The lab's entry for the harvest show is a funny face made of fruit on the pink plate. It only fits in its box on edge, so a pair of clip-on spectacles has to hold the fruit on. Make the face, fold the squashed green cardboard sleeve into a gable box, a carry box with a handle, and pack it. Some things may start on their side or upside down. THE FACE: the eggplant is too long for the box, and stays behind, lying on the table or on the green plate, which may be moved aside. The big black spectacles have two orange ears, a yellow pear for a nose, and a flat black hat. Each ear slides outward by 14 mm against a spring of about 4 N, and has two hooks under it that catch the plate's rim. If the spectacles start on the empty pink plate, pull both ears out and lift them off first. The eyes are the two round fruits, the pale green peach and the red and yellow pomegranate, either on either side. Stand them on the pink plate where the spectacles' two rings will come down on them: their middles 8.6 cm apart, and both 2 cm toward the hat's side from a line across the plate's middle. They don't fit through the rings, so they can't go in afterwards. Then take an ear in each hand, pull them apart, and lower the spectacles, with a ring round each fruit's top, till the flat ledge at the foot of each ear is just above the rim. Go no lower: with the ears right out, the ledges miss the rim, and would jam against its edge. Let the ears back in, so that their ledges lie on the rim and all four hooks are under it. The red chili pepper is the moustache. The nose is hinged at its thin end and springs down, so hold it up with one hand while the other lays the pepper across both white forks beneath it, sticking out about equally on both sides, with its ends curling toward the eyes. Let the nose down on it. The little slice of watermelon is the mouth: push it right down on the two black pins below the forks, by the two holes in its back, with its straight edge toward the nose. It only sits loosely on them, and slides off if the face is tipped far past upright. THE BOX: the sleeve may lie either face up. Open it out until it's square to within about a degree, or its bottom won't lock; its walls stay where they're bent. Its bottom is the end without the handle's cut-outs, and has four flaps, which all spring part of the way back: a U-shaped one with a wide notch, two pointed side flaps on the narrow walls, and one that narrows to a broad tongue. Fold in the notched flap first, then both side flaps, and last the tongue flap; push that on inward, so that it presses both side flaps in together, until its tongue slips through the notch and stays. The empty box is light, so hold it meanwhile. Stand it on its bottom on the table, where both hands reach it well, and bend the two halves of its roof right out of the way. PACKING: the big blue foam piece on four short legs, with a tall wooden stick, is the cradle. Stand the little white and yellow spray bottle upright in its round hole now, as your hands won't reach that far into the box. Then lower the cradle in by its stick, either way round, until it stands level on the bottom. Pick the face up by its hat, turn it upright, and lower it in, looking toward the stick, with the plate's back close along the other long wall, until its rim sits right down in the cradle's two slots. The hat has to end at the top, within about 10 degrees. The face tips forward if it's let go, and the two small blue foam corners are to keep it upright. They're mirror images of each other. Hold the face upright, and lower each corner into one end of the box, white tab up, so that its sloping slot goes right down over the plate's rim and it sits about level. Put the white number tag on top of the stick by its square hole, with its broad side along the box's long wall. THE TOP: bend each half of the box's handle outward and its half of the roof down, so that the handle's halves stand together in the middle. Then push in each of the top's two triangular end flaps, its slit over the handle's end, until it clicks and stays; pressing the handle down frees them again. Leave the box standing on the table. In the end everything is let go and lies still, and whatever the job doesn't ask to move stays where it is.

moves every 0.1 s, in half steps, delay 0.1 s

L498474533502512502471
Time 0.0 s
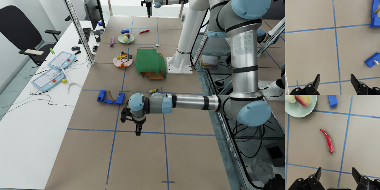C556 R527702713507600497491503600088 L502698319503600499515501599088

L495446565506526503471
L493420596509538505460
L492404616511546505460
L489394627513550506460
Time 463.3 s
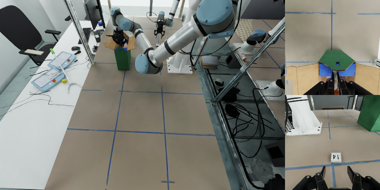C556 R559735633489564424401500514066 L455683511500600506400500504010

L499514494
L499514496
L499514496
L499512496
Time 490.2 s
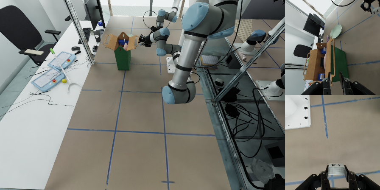C556 R554728608496598480402500518047 L499672511441561553570571496029

R500488498
R502494498
R502496498
hold
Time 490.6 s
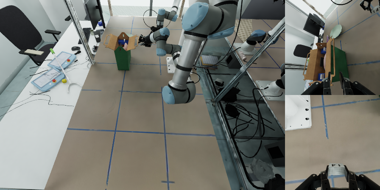C556 R554727608496598480402500518047 L499672511441561553570571496029

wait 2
R475466481500508500490
R452434462502516500490
R428402445502526500490
R412380433502532500490
R403368428502536500490
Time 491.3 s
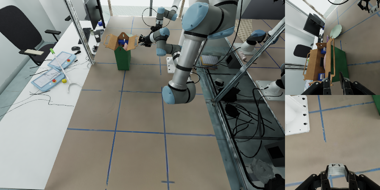C556 R550720604495598480403500523047 L499672511441561553570571496029

R424396444502528500490
R422394444502530498490
R419390442502530498490
R412380435502534498490
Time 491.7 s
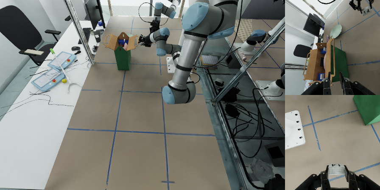C556 R539705596493598482407500537047 L499672511441561553570571496029

R406370430502536498490
R401362427502538500490
R424392444500528500490
R424392444500528500490
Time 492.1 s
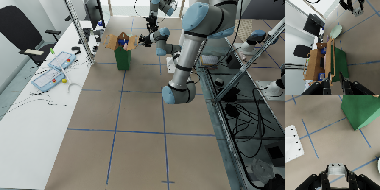C556 R529692589492598484413500549047 L499672511441561553570571496029

R421388442500530500490
R413380437502532500490
R404370430502536498490
R401364429502538498490
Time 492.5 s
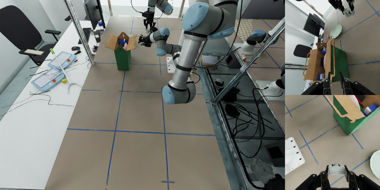C556 R518677581490598486420500560047 L499672511441561553570571496029

R424394444502530498490
R424392444502530500490
R421390442502530500490
R412380435502532500490
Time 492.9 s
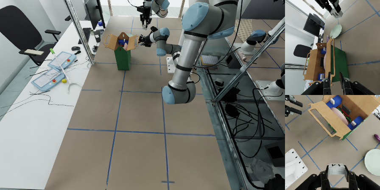C556 R509665574489599488428500569047 L499672511441561553570571496029

R428402447502526500490
R448430463500518500490
R471456478500512500490
R484476490500506500490
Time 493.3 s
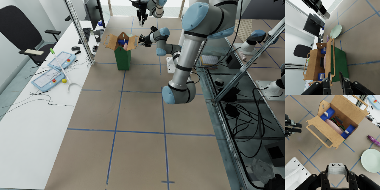C556 R501654568488599490436500577047 L499672511441561553570571496029

R491488495
R496494499
R496496499
R496498499
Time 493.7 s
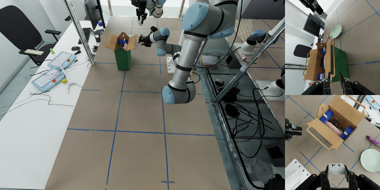C556 R500652567488599490437500578047 L499672511441561553570571496029

R496498499
R498498498
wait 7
R492500497500502500490
R473508481500508500490
R446518461500518500490
R414530435500528500490
R383544411500540502490
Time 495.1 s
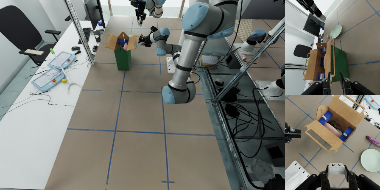C556 R497653565488599491440500580047 L499672511441561553570571496029

R356556391500548502490
R337566375500556502490
R328574366501562504490
R326580364499564504490
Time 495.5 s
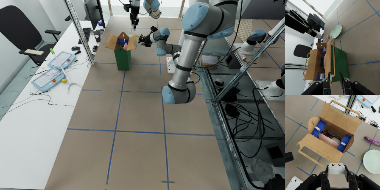C556 R480658553485599494457499590047 L499672511441561553570571496029

R331582370499566506490
R342580378499562506490
R358576392499558506490
R378568408499552506490
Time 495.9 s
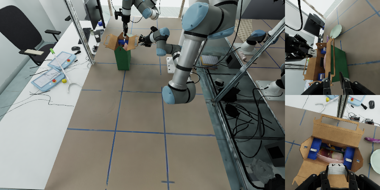C556 R459668537482598498482499598047 L499672511441561553570571496029

R403558425497544505490
R430544445499532504490
R457530464498520502490
R477518477498512502490
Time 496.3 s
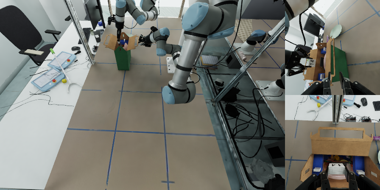C556 R446674528480598501502500600047 L499672511441561553570571496029

R490510487
R499506492
R501504494
R503504495
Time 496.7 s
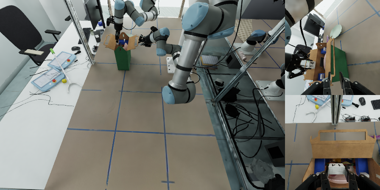C556 R444676527479598501506500600047 L499672511441561553570571496029

R503504495
R503504495
R503504495
R503504495
R503504495
R502502498
hold
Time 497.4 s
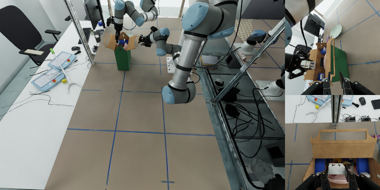C556 R444676526479598501506500600047 L499672511441561553570571496029

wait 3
R496508501
R492518499500498500490
R488526498
R485530496
R485532496
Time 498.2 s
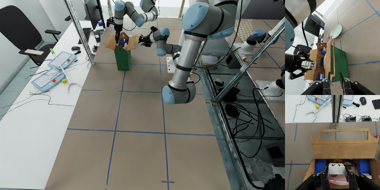C556 R444678526479598501505500600047 L499672511441561553570571496029

R486530498
R488524498
R492522497
R496522499
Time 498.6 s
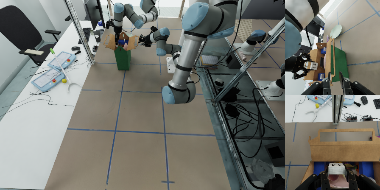C556 R442681525479598501505500600047 L499672511441561553570571496029

R498520498
R500520500
R500520502
R501520504
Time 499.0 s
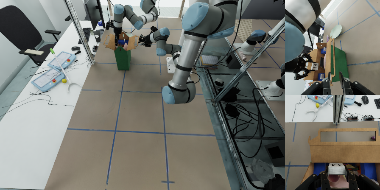C556 R441683525479598500505500600047 L499672511441561553570571496029

R501520504
R501518504
R499518504
R499516504
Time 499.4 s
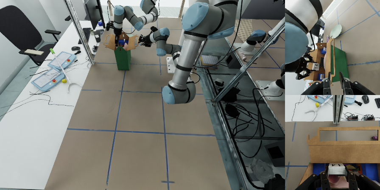C556 R441685525479598500505500600047 L499672511441561553570571496029

R499514504
R501514504
R501514504
R501512504
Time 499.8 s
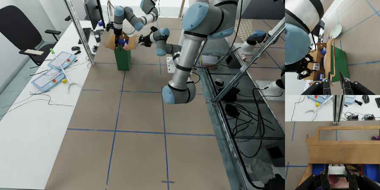C556 R441687525479598500505500600047 L499672511441561553570571496029

R501512504
R501512504
R501512504
R501512504
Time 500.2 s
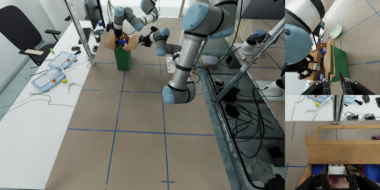C556 R441687525479598500505500600047 L499672511441561553570571496029

R501512504
R501512504
R501510504
R501510504
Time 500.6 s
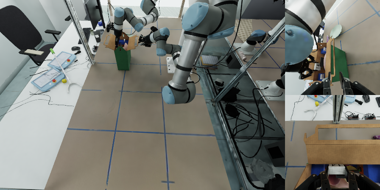C556 R441689525479598500505500600047 L499672511441561553570571496029

R500508502
R500506502
R499504504
R499504504
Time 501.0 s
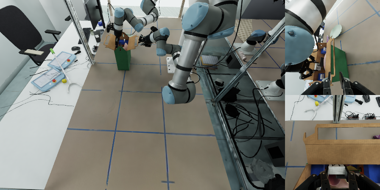C556 R441689525479598501505500600047 L499672511441561553570571496029

R499504504
R500502502
R500502502
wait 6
R500504502
R500506502
R500506500502498498490
R500508500
R500508498
R499506496
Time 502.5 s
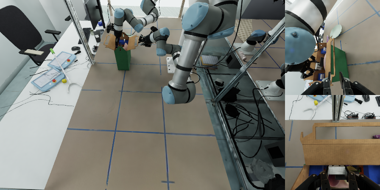C556 R441691526480598502505499600047 L499672511441561553570571496029

R499504496
R499502494
R499502494
R501502496
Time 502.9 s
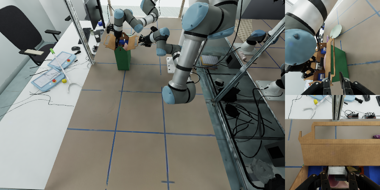C556 R441691526480598502504499600047 L499672511441561553570571496029

R501504496
R501506496
R500506498
R500506498
R500508498
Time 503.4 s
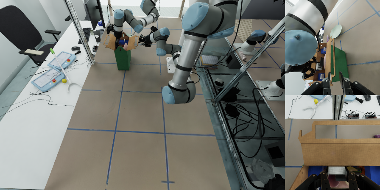C556 R441692525480598501504499600047 L499672511441561553570571496029

R500508498
R500508500
R500508500
R500506500
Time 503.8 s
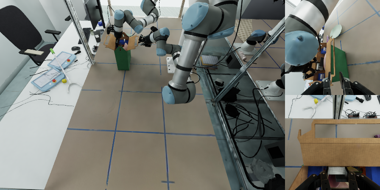C556 R441693525480598501504500600047 L499672511441561553570571496029

R500508500
R500508500
R500508500
R498506500
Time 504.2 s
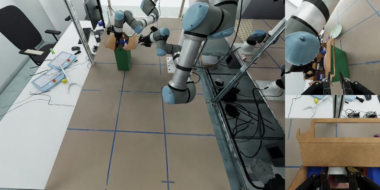C556 R441694525480598501504500600047 L499672511441561553570571496029

R498506500
R498506500
R500506500
R500500500
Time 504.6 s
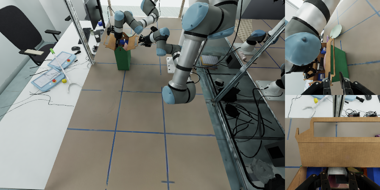C556 R441695525480598501504500600047 L499672511441561553570571496029

hold
R500498500
R502496502
R502494502
R502492502
R500492502
R500494502
R500494502
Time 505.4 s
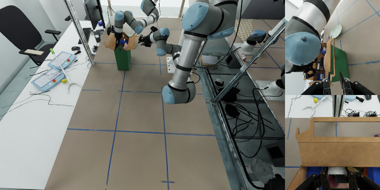C556 R442695525480598501504499600047 L499672511441561553570571496029

R498494502
R498496502
R498496500500500500514
R498496500500500500511
R498496500500500500511
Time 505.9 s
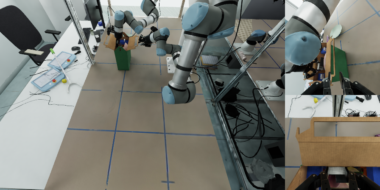C556 R442694525480598501504499600047 L499672511441561553570571496029

R498496500500500500511
R498496500500500500511
R498494500
R498494500
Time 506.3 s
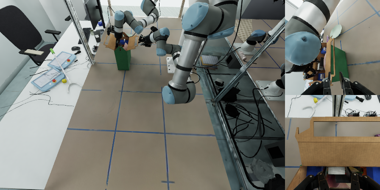C556 R442695525480598502504499600058 L499672511441561553570571496029

R498494500
R498494500
R498496498
R498496498
R500496498
hold
R500450498
R500404498
R506360499
